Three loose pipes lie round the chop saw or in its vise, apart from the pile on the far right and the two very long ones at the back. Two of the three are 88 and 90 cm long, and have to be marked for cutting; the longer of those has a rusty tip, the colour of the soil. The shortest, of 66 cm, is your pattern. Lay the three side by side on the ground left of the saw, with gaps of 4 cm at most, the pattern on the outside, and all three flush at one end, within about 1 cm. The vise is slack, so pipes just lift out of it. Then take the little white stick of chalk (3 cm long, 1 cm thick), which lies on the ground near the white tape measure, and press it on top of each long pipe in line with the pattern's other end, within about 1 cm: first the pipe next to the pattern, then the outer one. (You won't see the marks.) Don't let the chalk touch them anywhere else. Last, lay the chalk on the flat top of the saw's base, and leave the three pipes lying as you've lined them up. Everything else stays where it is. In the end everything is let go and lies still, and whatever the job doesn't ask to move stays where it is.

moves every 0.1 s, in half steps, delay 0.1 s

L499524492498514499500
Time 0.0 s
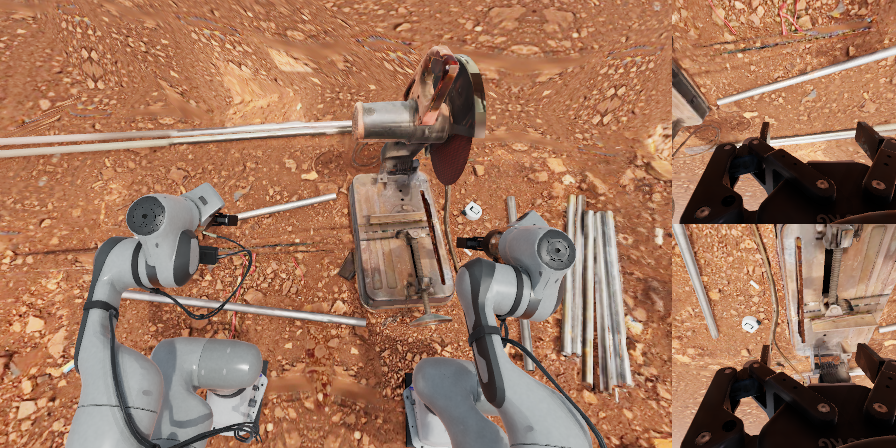C560 R599713361501588547400499504087e576669213 L424710376503587549400499509088e423669224

L496548485497528498500
L495566479495536494500
L497564480496536495500
L494564481495536497491
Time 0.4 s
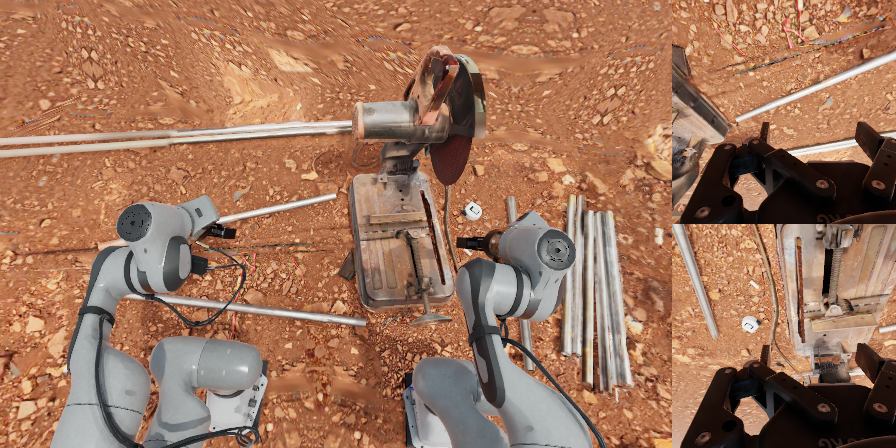C560 R599713361501588547400499504087e576669213 L424721373514589544404501529088e418671224

L494564481494538498491
L492564480494538498484
L493564483494538498491
L493566483494536498484
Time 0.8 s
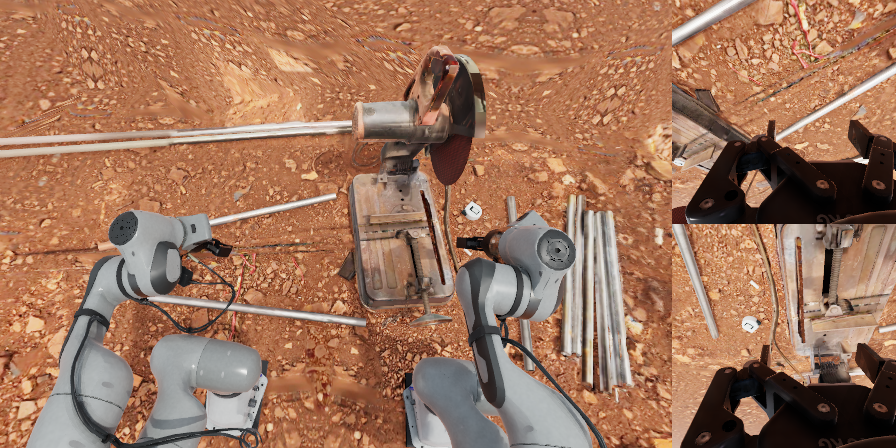C560 R599713361501588547400499504087e576669213 L423734368527590534416504554073e410671226

L491566481493536500491
L492566480494538501493
L492564480494536501500
L492566480494536501500
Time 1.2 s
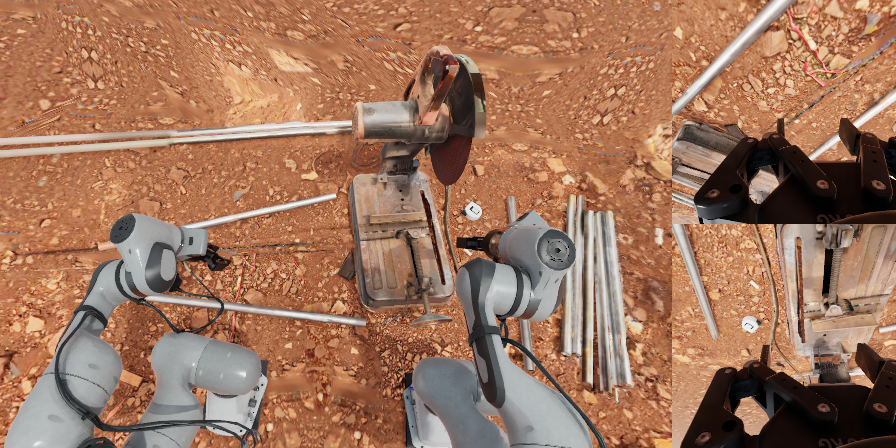C560 R599713361501588547400499504087e576669213 L421749363534591521434507575060e404668231

L492566480494536501500
L493566483494536501500
L492566484494536501500
L492566484495534504500e464476560
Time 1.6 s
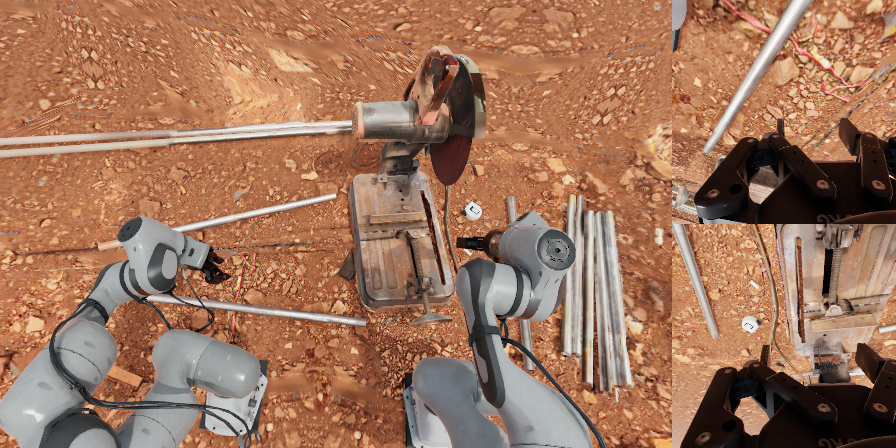C560 R599713361501588547400499504087e576669213 L420763358538592507457510590060e398663240

L490566486495534504500e467478563
L494564481496534502500
L494566478495534504500
L494564474497532505500
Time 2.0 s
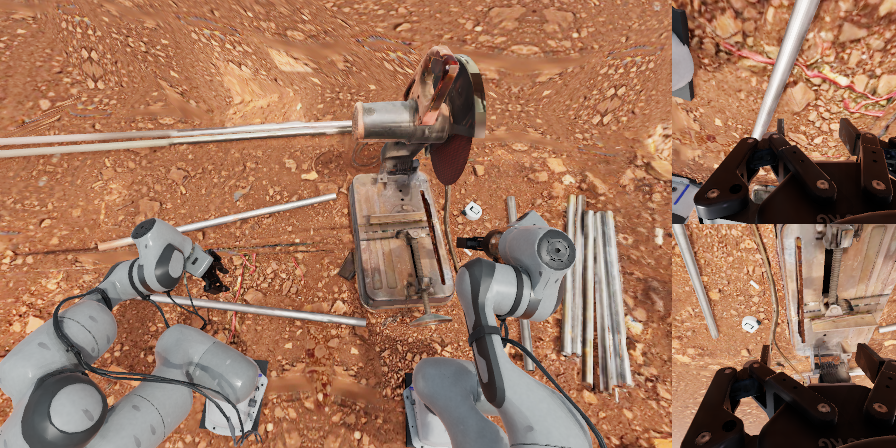C560 R599713361501588547400499504087e576669213 L419776354536593494482513597060e393658252

L498558472497528505500
L498536482499518502500
L499528487499512502500
L499528487499512502500
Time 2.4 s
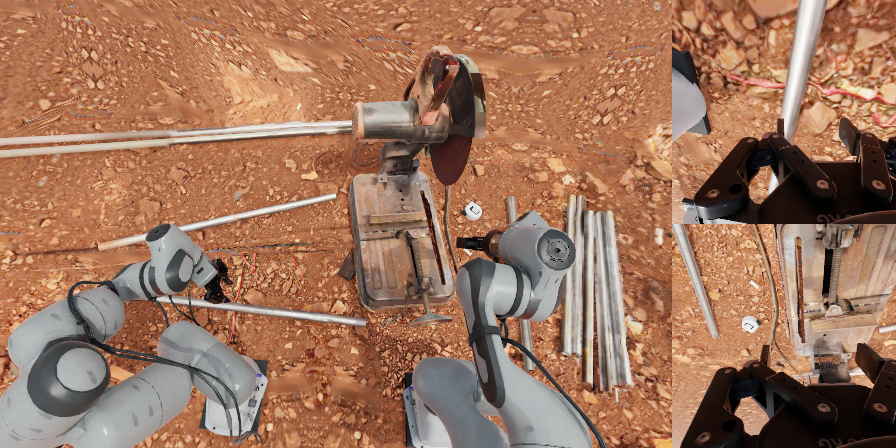C560 R599713361501588547400499504087e576669213 L419786348532594486499515599060e392654262

L502532487499510502500
L504526491499508502500e491498523
L500520493499506502500e490502515
L499516494500506500500
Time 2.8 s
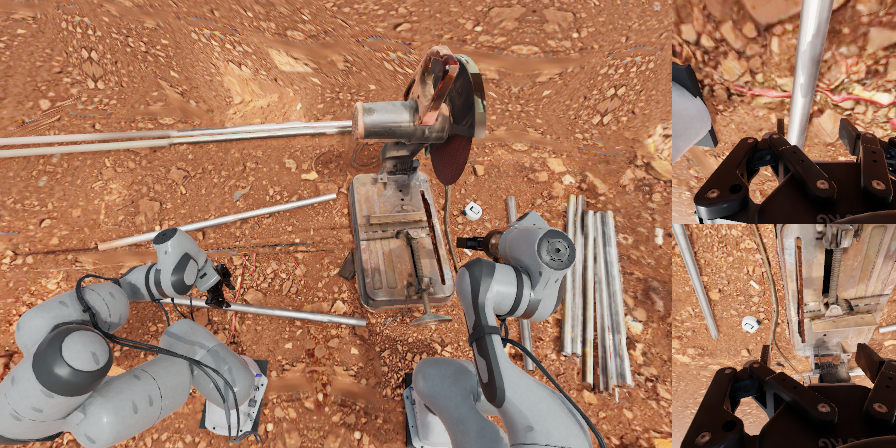C560 R599713361501588547400499504087e576669213 L420792346529594482506517598060e392653267

L501514496
L500514493500504503500
L502514494500506503500
L501512496
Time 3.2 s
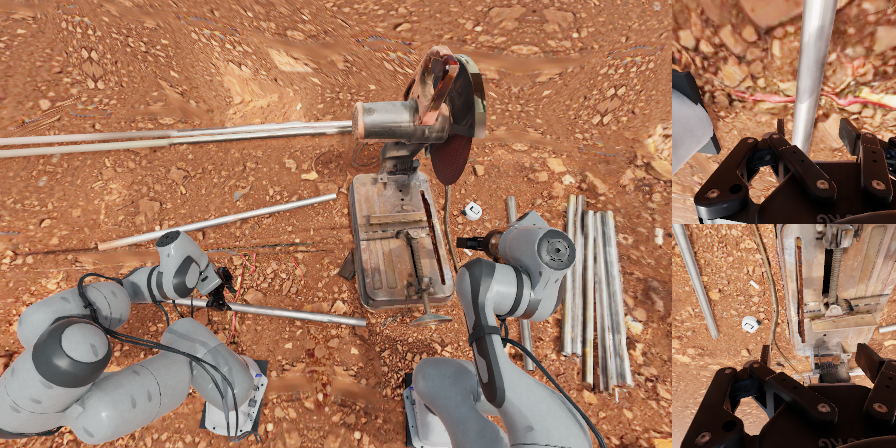C560 R599713361501588547400499504087e576669213 L420794344528594481510517598060e391653270

L498508499
L497504500
hold
hold
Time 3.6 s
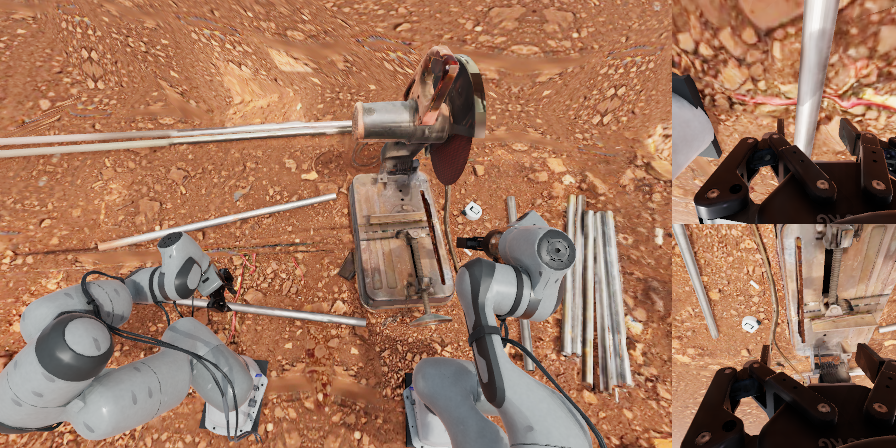C560 R599713361501588547400499504087e576669213 L420795344528594481511517598060e391652273

hold
L505526496
L513550492
L513540495
L509522501500502500490
L502516497500500497490
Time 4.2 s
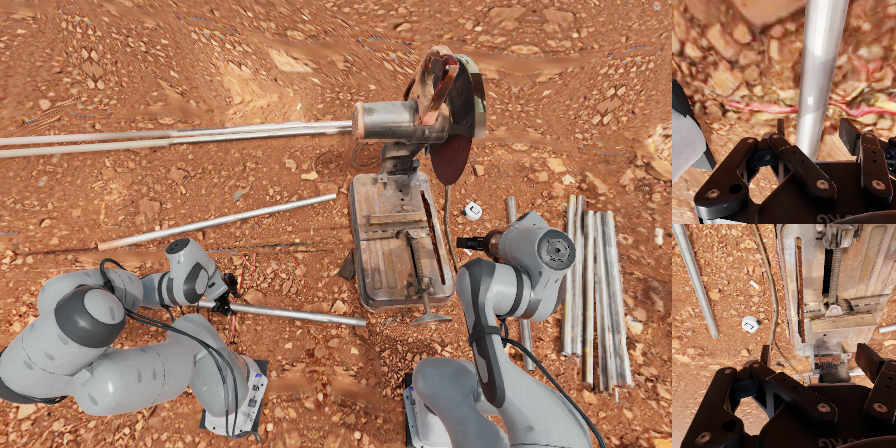C560 R599713361501588547400499504087e576669213 L422802343527594481511517598059e393650283

L503520495501500498479
L507516497502500501487
L504506498499500502460e491504509
L501502498498498499463e488506496
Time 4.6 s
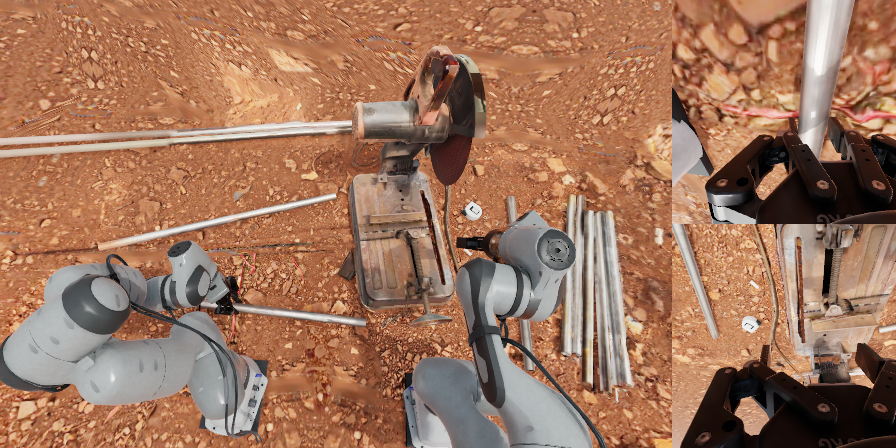C560 R599713361501588547400499504087e576669213 L423806342527594481512517598037e393650287

L499498502498500499464
L500500500500500500471
L500500500500500500471
L500500500500500500471
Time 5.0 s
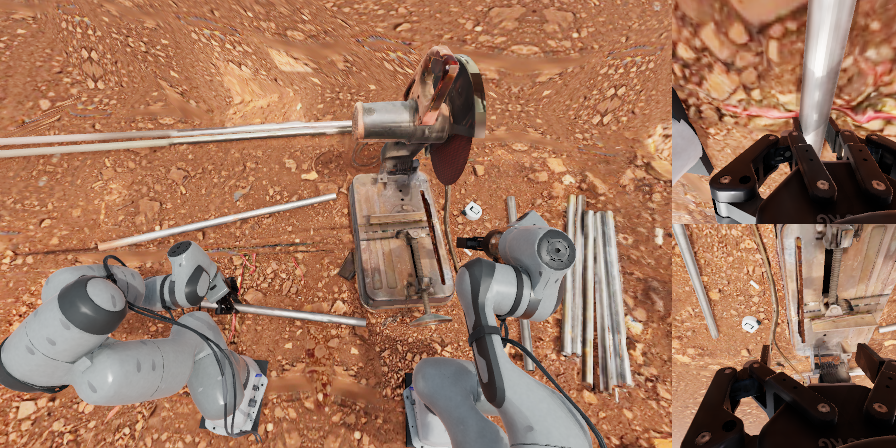C560 R599713361501588547400499504087e576669213 L423806342528594481511517598029e392651285

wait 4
L500464500
L500430500
L499438502e489518391
L499474502
L506504502
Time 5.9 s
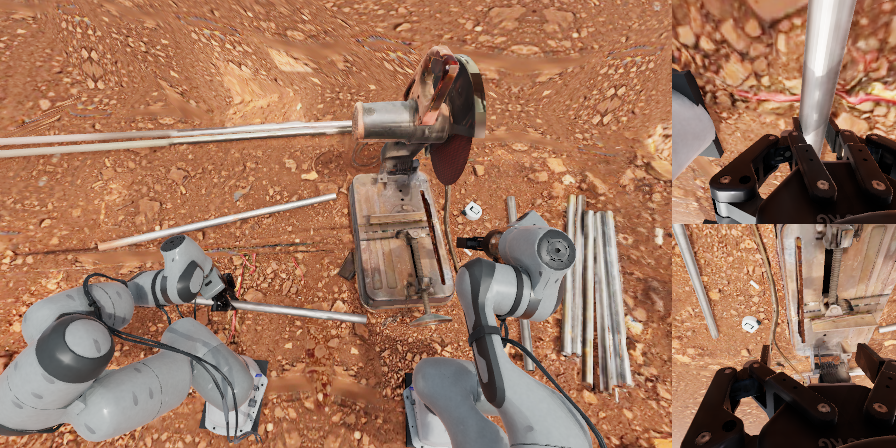C560 R599713361501588547400499504087e576669213 L422796341528594481511517598029e392652271

L505500506
L498496506
L498496503
L503496502
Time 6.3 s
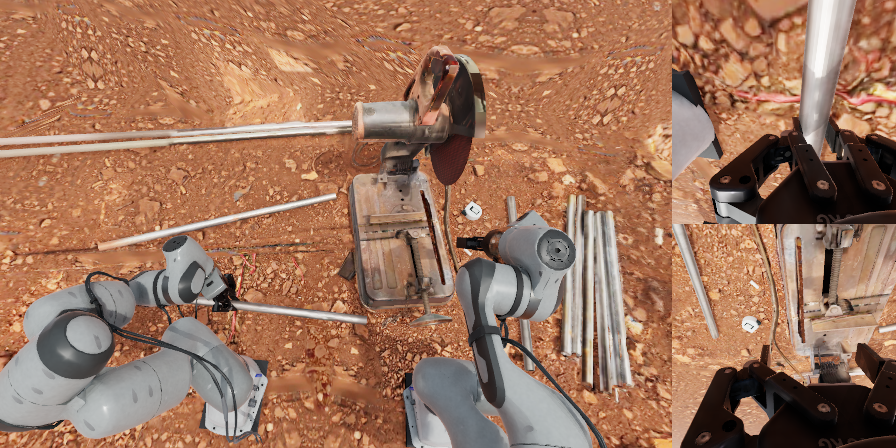C560 R599713361501588547400499504087e576669213 L422797342527594481511517598029e391652272

L503498502
hold
hold
hold
